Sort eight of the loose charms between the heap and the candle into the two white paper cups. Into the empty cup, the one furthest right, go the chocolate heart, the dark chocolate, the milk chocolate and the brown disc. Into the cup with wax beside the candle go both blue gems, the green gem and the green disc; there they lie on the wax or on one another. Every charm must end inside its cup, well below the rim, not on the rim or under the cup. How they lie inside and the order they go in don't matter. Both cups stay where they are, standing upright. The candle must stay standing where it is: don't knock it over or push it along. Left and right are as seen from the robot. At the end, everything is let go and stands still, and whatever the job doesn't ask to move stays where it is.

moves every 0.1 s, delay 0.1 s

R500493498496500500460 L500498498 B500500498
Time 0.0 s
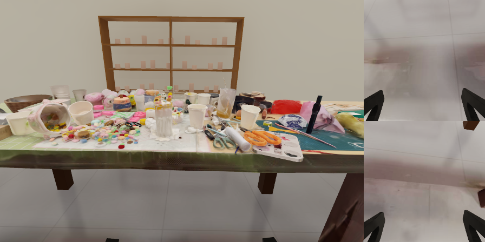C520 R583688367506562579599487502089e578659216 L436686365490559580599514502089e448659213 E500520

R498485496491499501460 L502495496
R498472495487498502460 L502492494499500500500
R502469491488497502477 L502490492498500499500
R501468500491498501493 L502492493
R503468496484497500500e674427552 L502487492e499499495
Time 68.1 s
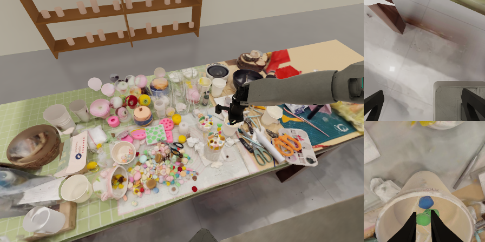C553 R570693392498600501517499599016e634573332 L413712225472590532576500565089e449615112 E460554

R491498500
R491498500
R491497500
R493497500
R496498500
R497498500
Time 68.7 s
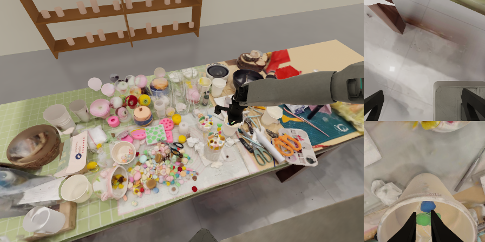C553 R569694391497600501517500599016e634573332 L413712225472590532576500565089e449615112 E460554

R498498500
R499498500
hold
hold
hold
R500499501500500500514
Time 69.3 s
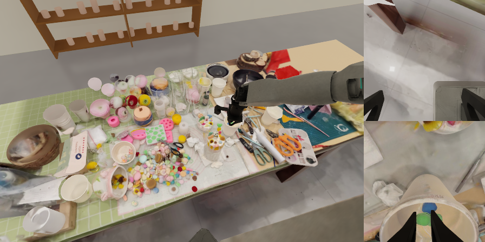C553 R569694391497600501516500599016e634573332 L413712225472590532576500565089e449615112 E460554

R500499501500500500513
R500499500500500500510
hold
hold
hold
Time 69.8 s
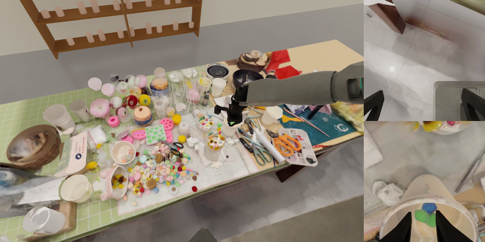C553 R569694391497600501516500599027e634573332 L413712225472590532576500565089e449615112 E460554

R501488500
R500476500
R497457497501501501500
R496445497502504502500
R489445485502507505500
R484452476503509506500
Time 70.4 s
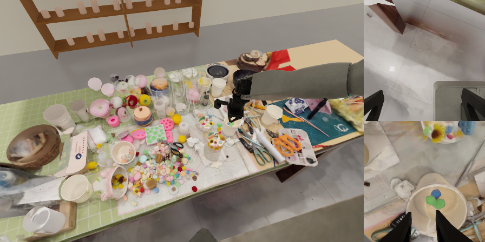C553 R565678388493600502519500598027e639565330 L413712225472590532576500565089e449615112 E460554

R481459467502509507500
R482463466502508506500
R486469471501507505500
R488473476501507504500
R489477480502507503500
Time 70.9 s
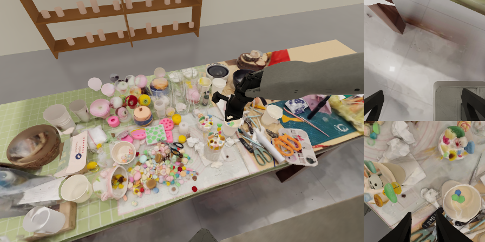C553 R554660374482598506533500594027e647555325 L413712225472590532576500565089e449615112 E460554

R486477479502507503500
R483479476501507504500
R482481476501507504500
R482484476502508503500
R481487474502509503500
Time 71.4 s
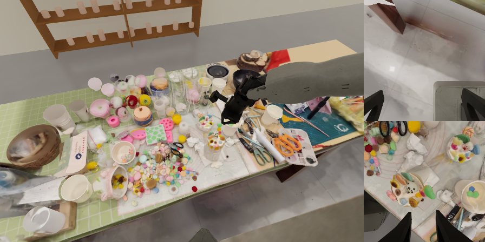C553 R546650362478597513548499588027e650550322 L413712225472590532576500565089e449615112 E460554

R480492472501510503500
R479497472500510502500
R478505471499509501500
R476511470498509501500
R479518472498509500500
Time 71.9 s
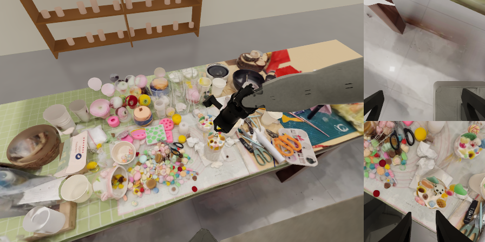C553 R537648351478596520565499576027e647554324 L413712225472590532576500565089e449615112 E460554

R482523473497508499500
R485527475496507498500
R485529477496507498500
R487531481496507498500
R489532482495506498500e484532503
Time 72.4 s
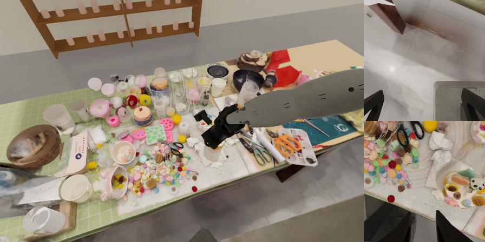C553 R529659340483597519575500566027e639566330 L413712225472590532576500565089e449615112 E460554

R491532484495506497500e484532501
R492537483494507497500e483533501
R493541480494506496500
R492538478494505497500
R490533484495506497500
